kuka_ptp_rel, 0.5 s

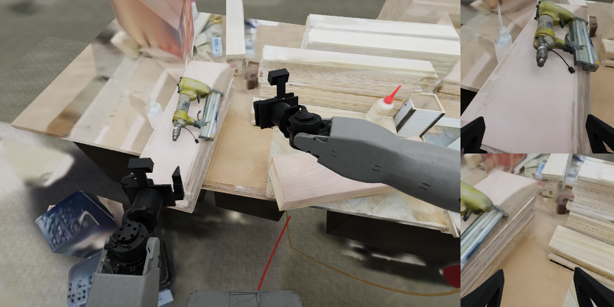R joints -54 -45 75 114 -83 -17 -52, 626 -37 288, 85 26 -45, 29 -96 0, 62. L joints -30 5 3 -138 9 39 -5, 431 243 237, 93 1 -38, 2 -100 2, 89. Torso joints -345. Base. Camera 157 60 757, 54 1 -84, 1 -100 0

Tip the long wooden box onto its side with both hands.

R: PTP_REL {A1 4.20, A2 -15.13, A3 -0.52, A4 7.09, A5 11.70, A6 1.04, A7 6.70}
R: GRIP(62.4)
L: PTP_REL {A1 -0.75, A2 0.00, A3 0.00, A4 0.09, A5 -0.11, A6 -0.09, A7 0.10}
SET_torso({t1 9.1})
